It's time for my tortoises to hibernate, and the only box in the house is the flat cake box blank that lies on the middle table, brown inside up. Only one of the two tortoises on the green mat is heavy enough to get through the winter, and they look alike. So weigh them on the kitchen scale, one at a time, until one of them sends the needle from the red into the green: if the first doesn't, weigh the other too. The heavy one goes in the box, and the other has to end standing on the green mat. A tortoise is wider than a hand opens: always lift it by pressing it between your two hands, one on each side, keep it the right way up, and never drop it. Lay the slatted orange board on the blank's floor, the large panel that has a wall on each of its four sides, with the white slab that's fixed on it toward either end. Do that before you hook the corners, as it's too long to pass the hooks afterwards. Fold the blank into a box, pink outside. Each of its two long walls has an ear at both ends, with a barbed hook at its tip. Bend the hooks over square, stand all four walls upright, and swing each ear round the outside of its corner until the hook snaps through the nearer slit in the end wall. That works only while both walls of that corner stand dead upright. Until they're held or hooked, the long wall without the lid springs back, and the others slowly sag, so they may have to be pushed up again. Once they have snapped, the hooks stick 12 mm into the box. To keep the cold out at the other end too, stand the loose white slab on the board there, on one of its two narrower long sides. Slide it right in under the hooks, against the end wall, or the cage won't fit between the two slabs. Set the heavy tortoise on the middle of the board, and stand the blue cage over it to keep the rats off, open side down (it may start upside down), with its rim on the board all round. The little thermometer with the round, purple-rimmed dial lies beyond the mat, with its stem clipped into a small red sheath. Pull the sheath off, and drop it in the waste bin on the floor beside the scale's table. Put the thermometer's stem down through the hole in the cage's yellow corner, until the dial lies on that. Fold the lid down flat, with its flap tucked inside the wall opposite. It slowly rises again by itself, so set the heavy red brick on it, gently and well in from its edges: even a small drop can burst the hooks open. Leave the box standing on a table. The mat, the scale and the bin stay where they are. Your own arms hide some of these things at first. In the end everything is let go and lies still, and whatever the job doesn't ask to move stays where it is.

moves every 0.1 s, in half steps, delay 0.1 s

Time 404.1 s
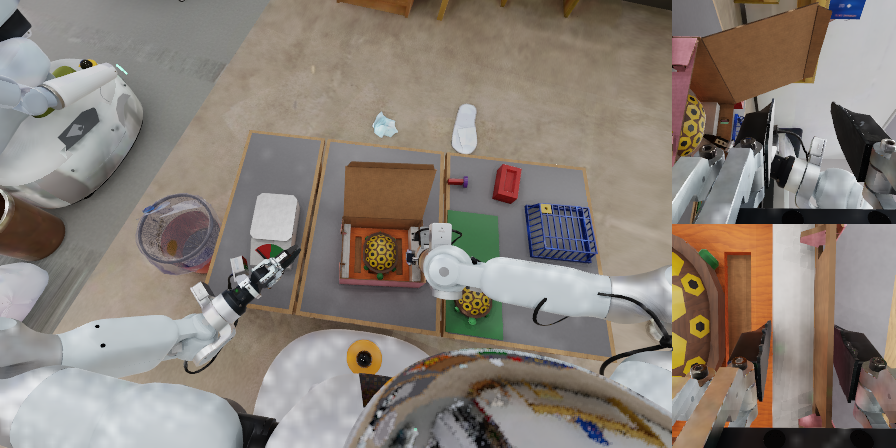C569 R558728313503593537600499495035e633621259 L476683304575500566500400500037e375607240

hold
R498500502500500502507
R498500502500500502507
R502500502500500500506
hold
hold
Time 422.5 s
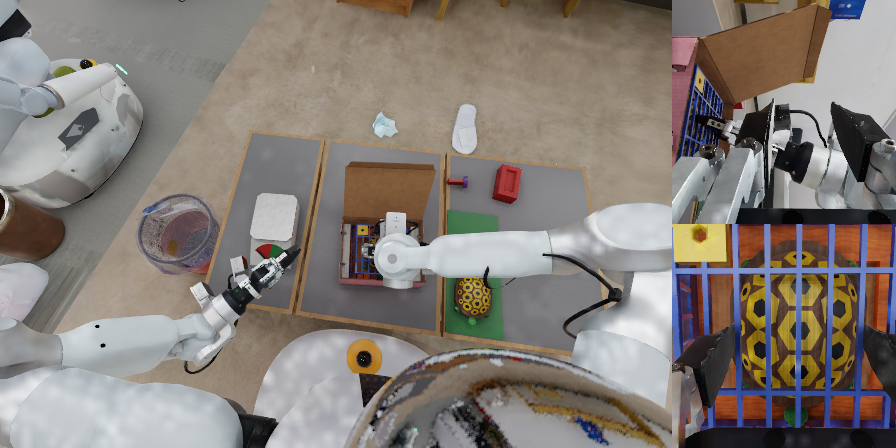C569 R531723315502594534600499495075e610612281 L476683304575500566500400500037e375607240

R500504498
hold
R500500500
hold
hold
hold
R500500500500500500506
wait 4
R500500500500500500514
R500500500500500500505
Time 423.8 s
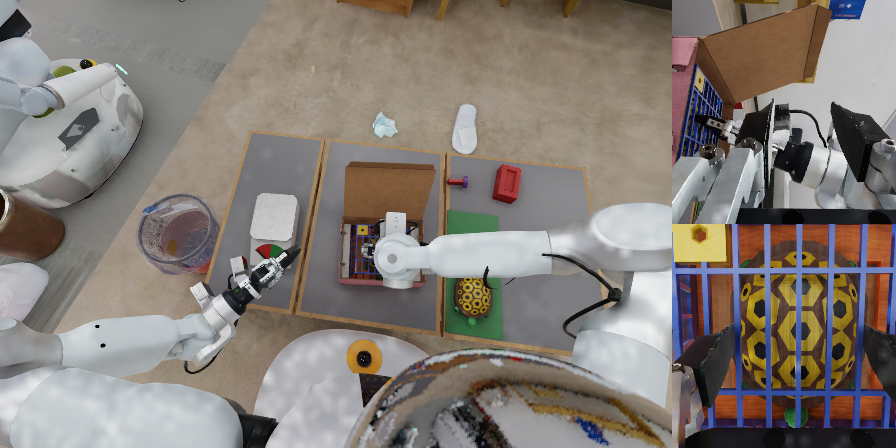C569 R531723315502594534600499495076e610612281 L476683304575500566500400500037e375607240

hold
hold
hold
hold
R500500500500500500505
R500500500500500500505
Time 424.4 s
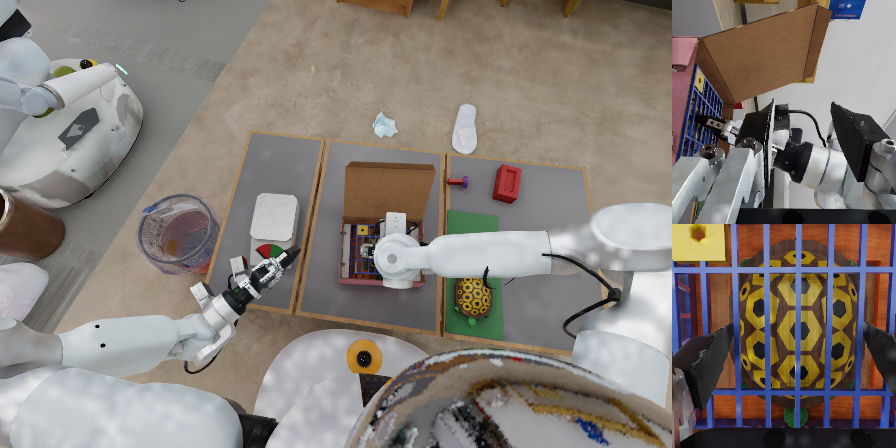C569 R532723315502594534600499495081e610612281 L476683304575500566500400500037e375607240

hold
hold
hold
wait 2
R500490500
R500480500
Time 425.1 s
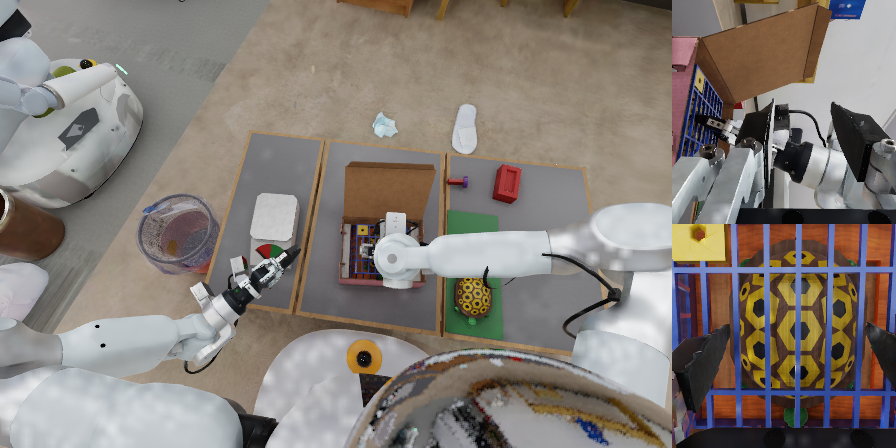C569 R532723315502594534600499495084e610612281 L476683304575500566500400500037e375607240

R500458502
R503440504
R511434508504492499500
R520438513504486499500
R539458516506480497500
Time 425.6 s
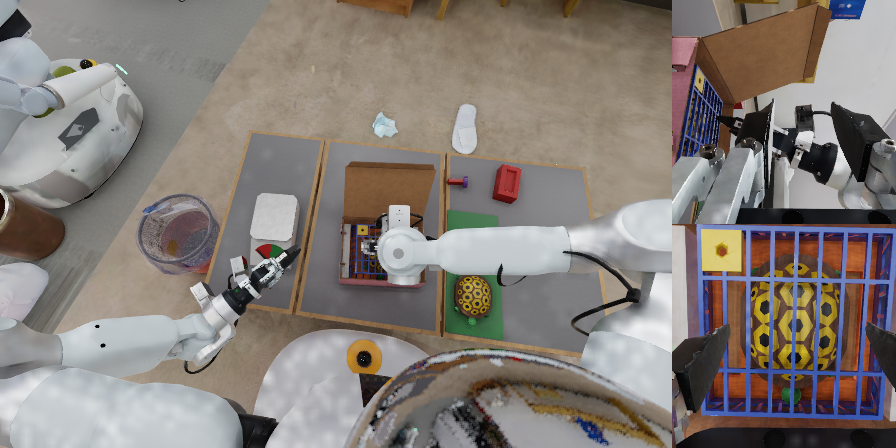C569 R532712315501594534600499499084e614606279 L476683304575500566500400500037e375607240

R548472521507474495500e552478458
R560488519505470493493e557484451
R562494521505470495493
R567496526507470495491
R567496526507470493494
